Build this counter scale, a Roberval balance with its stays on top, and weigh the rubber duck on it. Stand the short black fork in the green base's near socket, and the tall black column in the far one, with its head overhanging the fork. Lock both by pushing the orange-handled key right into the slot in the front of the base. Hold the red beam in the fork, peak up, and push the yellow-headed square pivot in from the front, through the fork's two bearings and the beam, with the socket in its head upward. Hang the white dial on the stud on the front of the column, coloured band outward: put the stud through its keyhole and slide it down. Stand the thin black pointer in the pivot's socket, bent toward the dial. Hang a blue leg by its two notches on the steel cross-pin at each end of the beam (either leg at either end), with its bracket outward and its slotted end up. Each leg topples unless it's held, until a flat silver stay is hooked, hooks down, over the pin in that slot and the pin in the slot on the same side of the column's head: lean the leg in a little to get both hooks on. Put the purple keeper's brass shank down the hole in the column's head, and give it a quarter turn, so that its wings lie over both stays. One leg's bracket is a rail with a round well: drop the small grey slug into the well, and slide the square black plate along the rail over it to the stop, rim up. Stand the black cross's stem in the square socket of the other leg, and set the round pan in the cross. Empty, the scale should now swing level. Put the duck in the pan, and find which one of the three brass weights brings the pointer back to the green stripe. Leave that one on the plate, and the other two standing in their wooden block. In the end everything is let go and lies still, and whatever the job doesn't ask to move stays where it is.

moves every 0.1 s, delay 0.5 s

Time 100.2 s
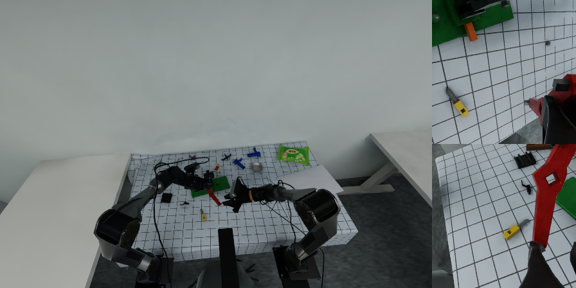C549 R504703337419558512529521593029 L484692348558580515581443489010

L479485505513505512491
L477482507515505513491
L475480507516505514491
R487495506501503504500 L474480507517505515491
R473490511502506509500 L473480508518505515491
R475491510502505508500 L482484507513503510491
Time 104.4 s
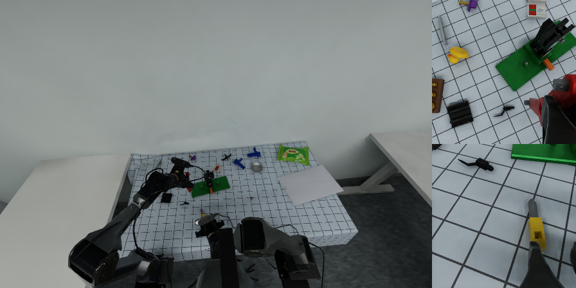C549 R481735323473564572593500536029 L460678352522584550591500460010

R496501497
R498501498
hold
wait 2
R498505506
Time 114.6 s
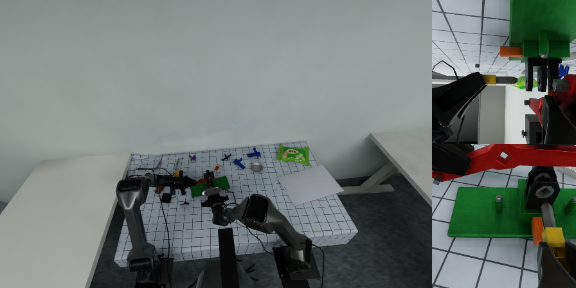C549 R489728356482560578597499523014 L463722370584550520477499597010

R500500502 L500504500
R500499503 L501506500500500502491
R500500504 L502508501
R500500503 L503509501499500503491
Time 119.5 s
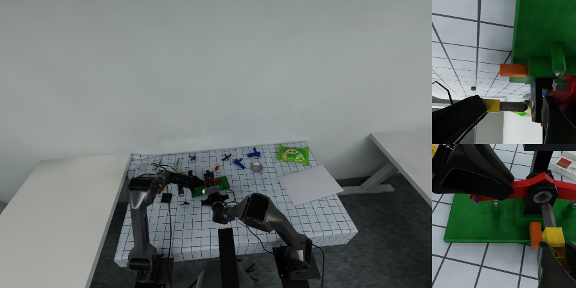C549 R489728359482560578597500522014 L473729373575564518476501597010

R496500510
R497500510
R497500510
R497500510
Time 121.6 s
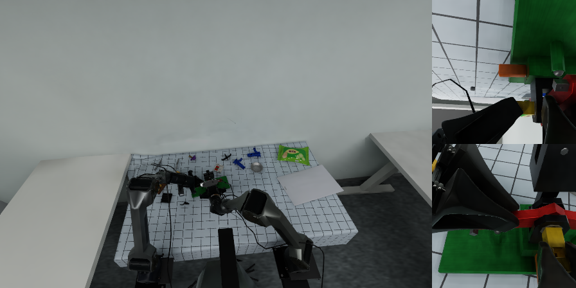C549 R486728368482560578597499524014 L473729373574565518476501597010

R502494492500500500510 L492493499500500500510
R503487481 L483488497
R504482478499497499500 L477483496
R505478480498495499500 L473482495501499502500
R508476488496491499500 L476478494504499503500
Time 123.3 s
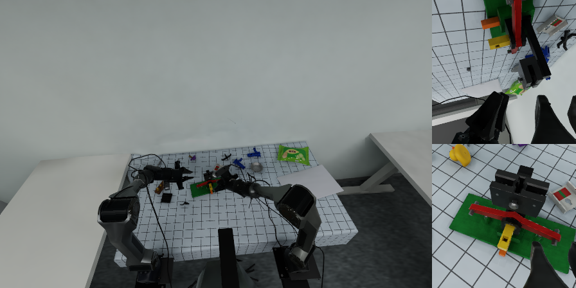C549 R501705367457571555580501561026 L460693368567564538480466592022

R513498526500485498526 L482467503516495509500
R511502525500487498513 L483470504515495508500
R506510526499489498510 L483470504514495508500
R501516528499490498510 L483470504514495508500
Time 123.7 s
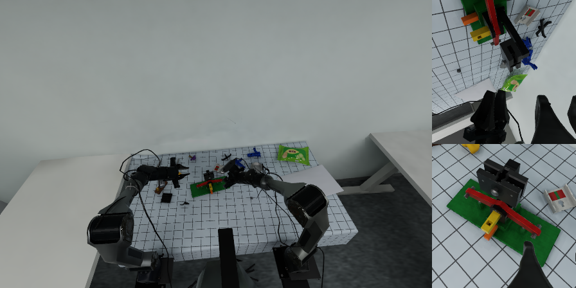C549 R509701371451574546568499573039 L458681366562561549483450585022

R499518531499491499505 L482467504515494508500
R496522531499492500500 L485476507511495506500
R493525529499493500500 L488486508507495504500
R490528528499494500500 L490494509504496503500
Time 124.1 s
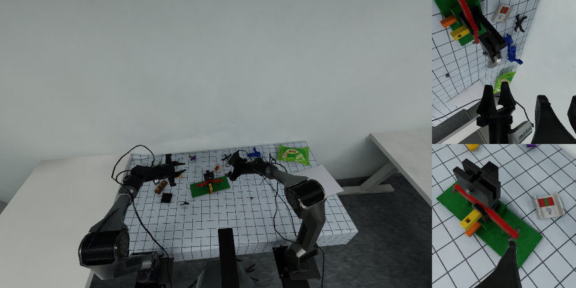C549 R514701381447574540558497582068 L455670365557557558486437576022

R492519517499496500500 L491496509503496502500
R490520515499496500500 L492496509503496502500
R486524516499495500500 L492496509503496502500
R484528518499495500500 L493497507503496501500
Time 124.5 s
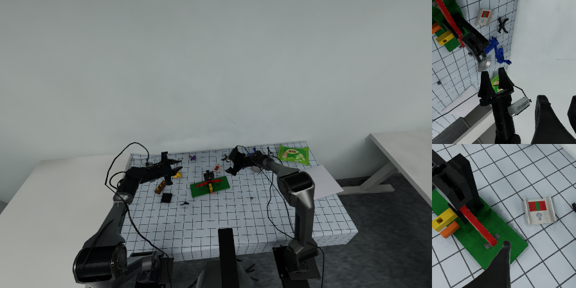C549 R513709392444575535551497586073 L452663364554554565489429569022

R486522511499496500500 L496498505
R486519507499496501500 L498499502
R485516504500496501500
R484515503500496501500
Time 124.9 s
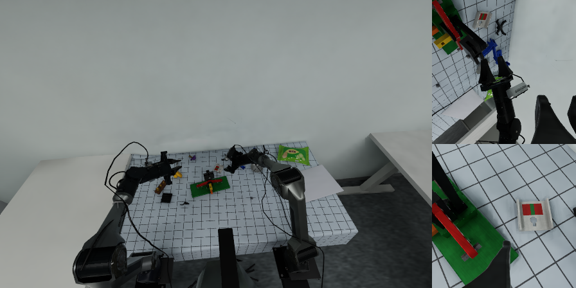C549 R511717400444576533548498588073 L451662365552554566489427568022

R485513502499497501500
R485509501
R486507500
R487506499
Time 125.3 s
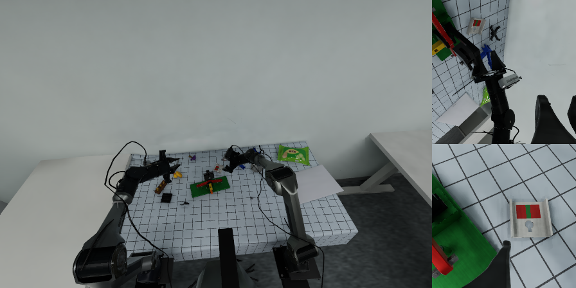C549 R509727405443576531546497589073 L450662366550553569488426566022

R487506499499498501500
R487506498
R487506498
R489503497
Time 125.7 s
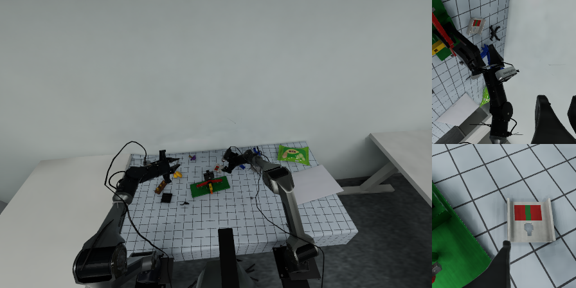C549 R507731407443576531544497590073 L450662366550553569487426566022

R490500496
R491498496
R491498496
R491498495
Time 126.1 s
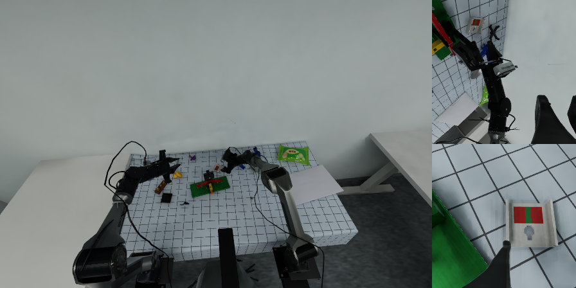C549 R506733408443576530544497590073 L450662366550553569487426566022

R491499495
R492499495
R495499497
R498499499
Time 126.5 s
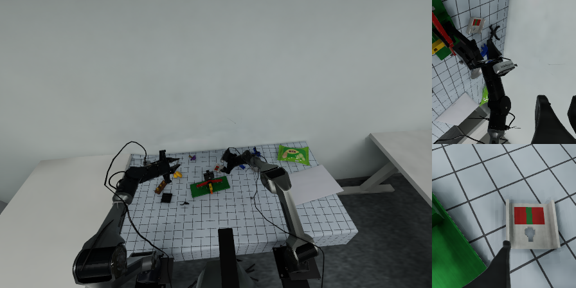C549 R506733408443576530544497590073 L450662366550553569487426566022

hold
hold
hold
R495505503
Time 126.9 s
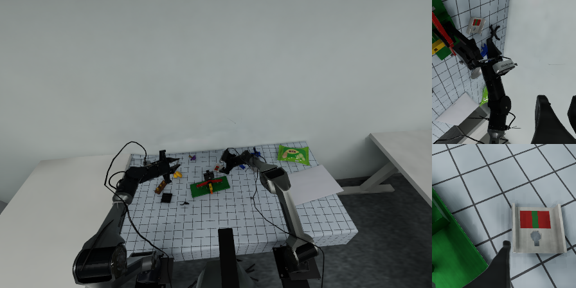C549 R504733407442576529543498590073 L450662366550553569487426566022

R491510504500499501500
R489513505
R490514503
R491512503
R493509503
R495508503
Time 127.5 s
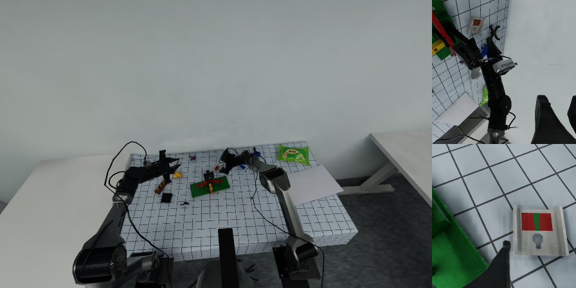C549 R502735408442576529542498591073 L450662366550553569487426566022

R496508503
R496508502
R495509502
R497507502
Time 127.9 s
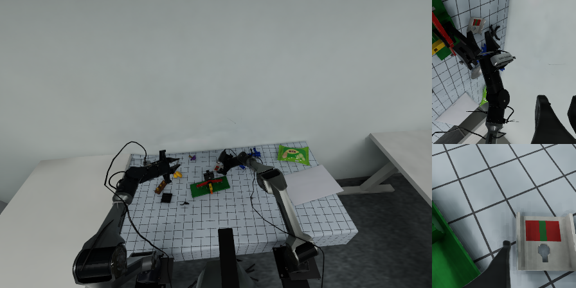C549 R499738408441576528542499591073 L450662366550553569487426566022

R499504501500500499487
R501502501500500499487
R501501501500500499493
R501501500
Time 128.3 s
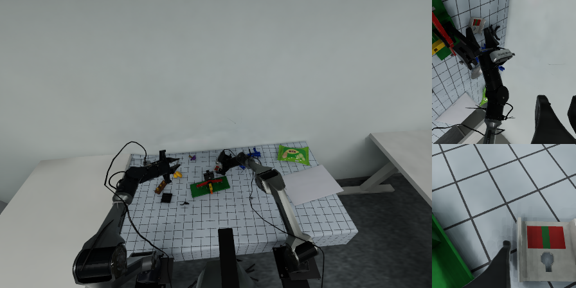C549 R498740409441575528542499591073 L450662366550553569487426566022

R501502500
R501502500
R500502500500500499493
R500501500500500500493
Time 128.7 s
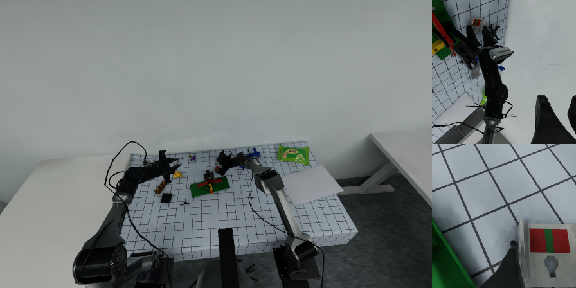C549 R497741409441576528543500590061 L450662366550553569487426566022

hold
hold
hold
hold
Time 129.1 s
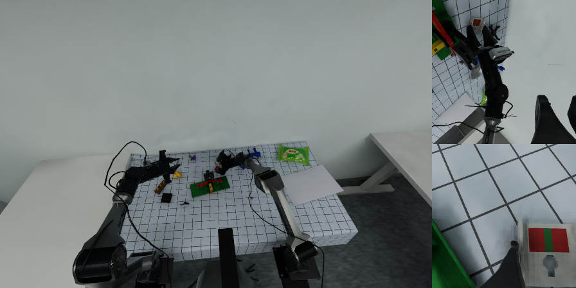C549 R497741409442576528542499591058 L450662366550553569487426566022

R500500500500500500460
R500500500500500500460
R500500500500500500460
R500500500500500500460
R500500500500500500460
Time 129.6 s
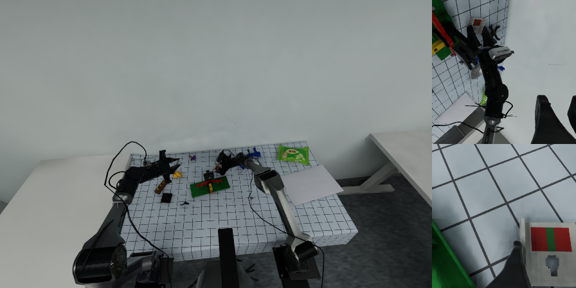C549 R497741409442576528542499591056 L450662366550553569487426566022

hold
hold
hold
hold
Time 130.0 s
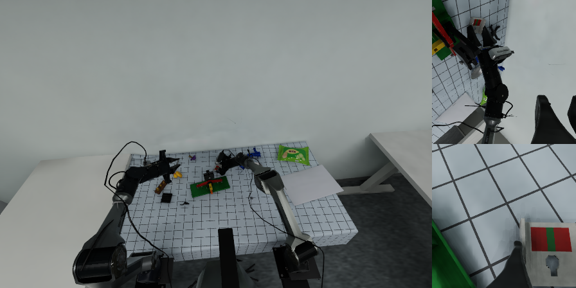C549 R497741409442576528542499591055 L450662366550553569487426566022

R506491496500499499490
R513481492
R518471484502497495490
R523464482504495492490
R528459478505494489490
R532459475506492486490
R535461470507491483490
R537463468507490482490
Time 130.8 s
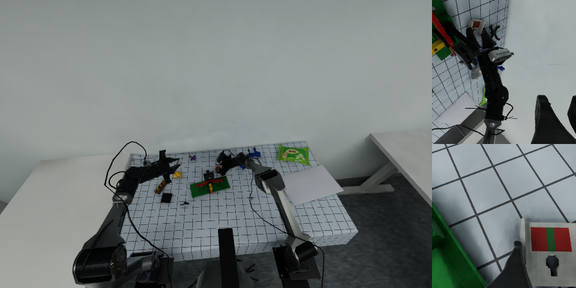C549 R499738406442577526541500591055 L450662366550553569487426566022

R536468468507491482490
R533473470507491482490
R525481477506493486490
R525483478506492485490
